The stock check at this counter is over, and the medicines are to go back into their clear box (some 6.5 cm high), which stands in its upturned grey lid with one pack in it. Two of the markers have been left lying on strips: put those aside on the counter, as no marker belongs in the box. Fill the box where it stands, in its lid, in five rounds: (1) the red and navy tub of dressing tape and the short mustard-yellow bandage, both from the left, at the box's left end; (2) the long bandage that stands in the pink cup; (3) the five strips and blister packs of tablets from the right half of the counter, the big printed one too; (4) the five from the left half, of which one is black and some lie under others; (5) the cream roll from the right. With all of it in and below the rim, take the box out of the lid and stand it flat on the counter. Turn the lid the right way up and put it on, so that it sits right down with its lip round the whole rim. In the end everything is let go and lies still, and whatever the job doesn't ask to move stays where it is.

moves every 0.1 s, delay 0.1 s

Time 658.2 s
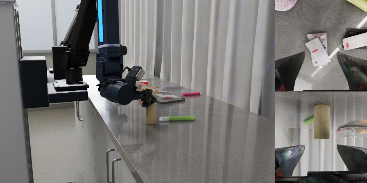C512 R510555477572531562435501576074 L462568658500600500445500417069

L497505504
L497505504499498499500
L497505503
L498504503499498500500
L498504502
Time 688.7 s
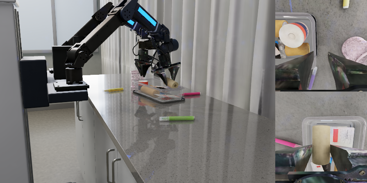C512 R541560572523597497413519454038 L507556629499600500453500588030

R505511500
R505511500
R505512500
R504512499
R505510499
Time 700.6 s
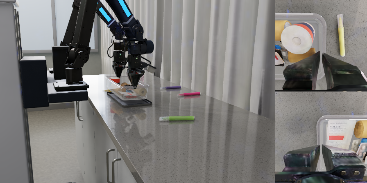C512 R496558539502600501466500594003 L473558610499600499465500594003

R498496497 L501496500
R499497497 L501497500
R499498497 L501498500
R499499498
hold
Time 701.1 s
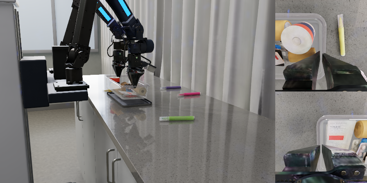C512 R496557538501600500466500594003 L473557609499600499465501594003

hold
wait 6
R513498501 L514498502
R527496502 L527495503
R537497502 L536497503
R537499501 L536499503
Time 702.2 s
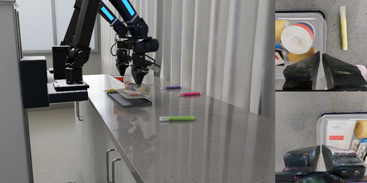C512 R503556539501600500467500594003 L480555610500600499466501594003

R522501501 L521501502
R523501501 L520502502
R529502502 L527502503
R524502502 L522502502
R525502502 L522503502
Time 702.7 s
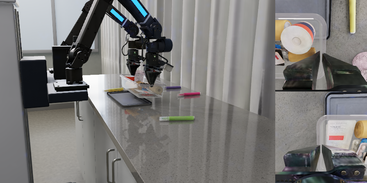C512 R517556539501600500467500594003 L496555611501600499467501594003

R531502502 L528504503
R525502502 L521504502
R525503502 L521504502
R530505502 L527505502500499501498
R525504502 L521505502
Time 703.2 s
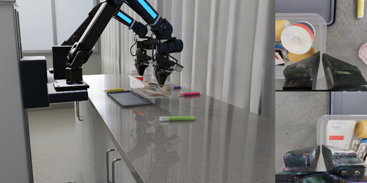C512 R530557540500600500467500594003 L508556612500600500467500594003

R521504501 L517506502
R522506501 L519507502
R524507502 L520509502
R516505501 L512507501
R510508501 L506509502
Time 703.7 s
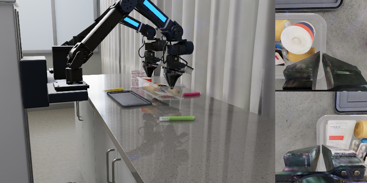C512 R539559541500600500467500594003 L517558612501600500466501594003

R508511501 L505512502
R507512501 L505513501
R507508501 L504510501
R506507501 L502509502
R505508501 L501510502
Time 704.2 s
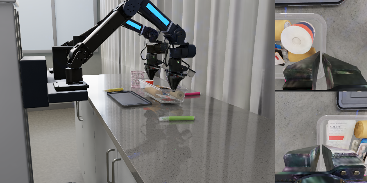C512 R540562541499600500467500595003 L519561612499600499467500594003

R505510501 L501512502
R505511501 L501513501
R505508501 L500510502
R504506501 L500507502
R504506501 L500506501
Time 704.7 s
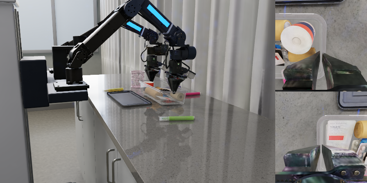C512 R541564541499600500467500594003 L519564612500600499467501594003

R504505501500499498518 L499506501500499501518
R504505501500499498518 L499506502500499501518
R505505503501499498512 L499505499498499501512
R504503508503499499500 L499505493496500501500
R502502508503499499500 L498504493496500501500
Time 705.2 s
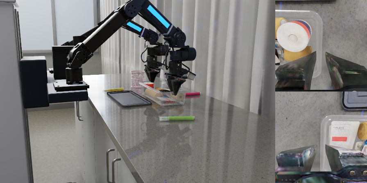C512 R541566539499600497467503594019 L520564615500600503466497594019

R501499507503500500500 L499502493496500500500
R501499506 L499501495497500500500
R500499504 L500499496
R499500502 L501499497
L501499498
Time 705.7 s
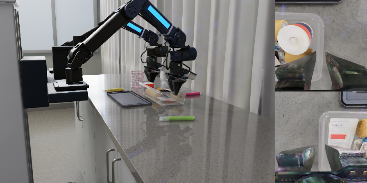C512 R542566541500600499467501594019 L519565614499600500465500594019

L501499498
hold
hold
hold
hold
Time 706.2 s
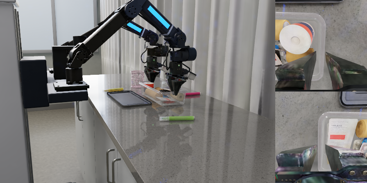C512 R542566541500600499467501594019 L519565613500600500465500594019

hold
R500485501 L499493500
R499470501500501499500 L499486500
R499467500 L500483500
R499470502501509499500 L500479499
R497476503500517499500 L498477499
R494476506501522499500 L494479500499500502500
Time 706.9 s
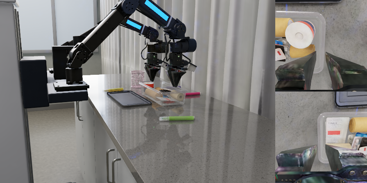C512 R541554542500600499476501597019 L520558613500600500465500594019

R494474508501523498500 L490483501499500503500
R493475509501524499500 L487487501499500504500
R492476509501524499500 L487487502499500504500
R491477511501524499506 L482492502499500504500
R491476511501523499506 L475498503499500505500
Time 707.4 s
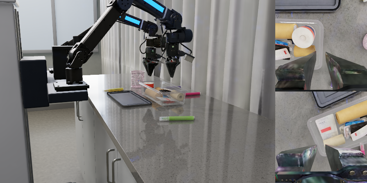C512 R538545546502600501507499600020 L515552613496600498465500594019

R491477511501523499500 L474501503498500504500
R490478510501524498500 L475501503498500503500
R490478511501524498500 L476503503499500502500
R490478511501524499500 L477507503499501502500
R490479510500524499500 L477509503498501503500
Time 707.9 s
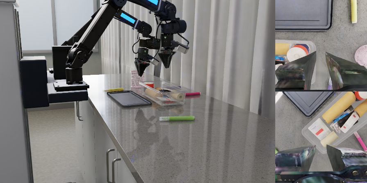C512 R532534553504600502545496589025 L501554613488599496464500593019

R490479510500524499500 L477509503498500503500
R490479510500524499505 L477511503499500503500
R490479509500524498505 L479513502499501502500
R490479509500524498500 L479514502499501502500
R490479509500523498500 L480513502498501502500
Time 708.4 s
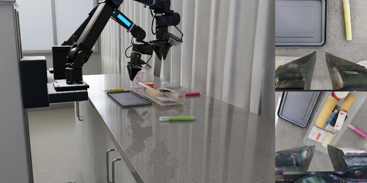C512 R527525560505600503573494568029 L489561614481598493464500593019

R494486504500516499500 L488507502
R495488502500515499500 L493508502499500501500
R495488503500515499500 L494510501499500501500
R494486505500515499500 L493512501499500502500
R496490502499510499500 L494509501
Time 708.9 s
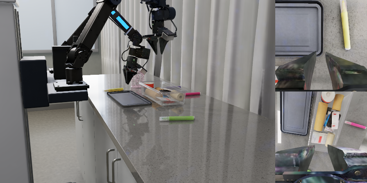C512 R524520564506600504586493550029 L485565614479598492464500593019

R497492499498508499500 L495507501
R497493499498508499500 L495507501499501502500
R496493500499508499500 L495507501
R497494500499508499500 L495507502
R497493500499508499500 L495507501
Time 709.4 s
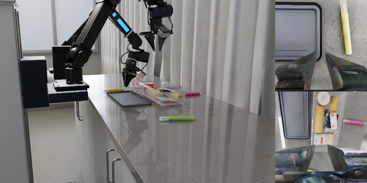C512 R522517566507600504592492538029 L483569614477597491464500593019

R497492501499508498500 L494507501499500502500
R498494499498505499500 L496505501
R499496497498503499500 L497502501
R500498495 L498500501
R501500495 L498500501
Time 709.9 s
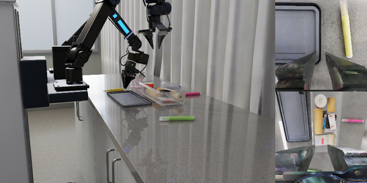C512 R521515567508600504594491532029 L482571614476597491464500593019

R501500495 L498500501
R501500495 L498500501
R500500497 L498500501
R500500498
hold
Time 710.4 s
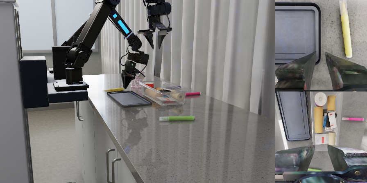C512 R522515566508600502595492531029 L482571614476597491464500593019

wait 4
L500503500
L500506499
L500508499
L501508500
L502508500
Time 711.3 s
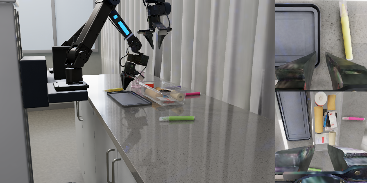C512 R522515566508600502595492531029 L480573614475596490464500593019

L502507500
L502507500
L502508500
L502507500
L502508500
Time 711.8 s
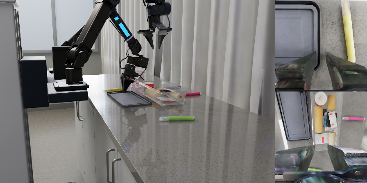C512 R522515566508600502595492531029 L480576614475596490464500593019

L500500500500500500500
L500500500
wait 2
L501501500500500499481
L501501500500500500481
L500502502501500500492
L500501503
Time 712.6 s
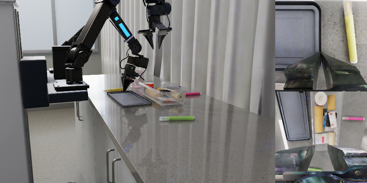C512 R522515566508600502595492531029 L481576613475596488464502593001

L500501503
L500501503
L500484502
L500466502
L500470501
L500484496
L498496496
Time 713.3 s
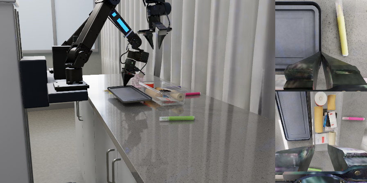C512 R522515566508600502595492531029 L481568615476597492465499594001

L499496496
L500497496
L500497495
L501497496
L501497497
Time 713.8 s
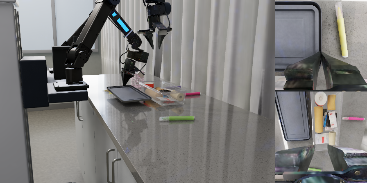C512 R522515566508600502595492531029 L480568615475596491464500593001

L500498498
hold
hold
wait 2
L501492500503501492499
L502484499506501484499
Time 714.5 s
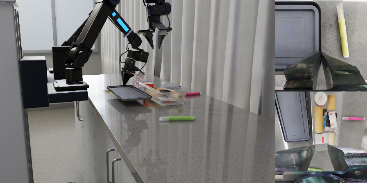C512 R522515566508600502595492531029 L480567614476596490464501593001

L508479500508501478499
L512480500508501477499
L512481501508500478499
L513480500508500478499
L514479500508500478499
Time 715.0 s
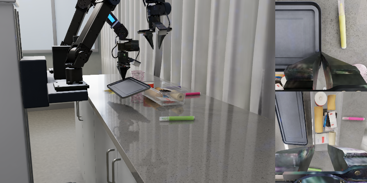C512 R522515566508600502595492531029 L480557613508600501467501594001

L515478499507500477499
L516478499507499477499
L517477499507499477499
L519477499508499477499
L520476498508499477499
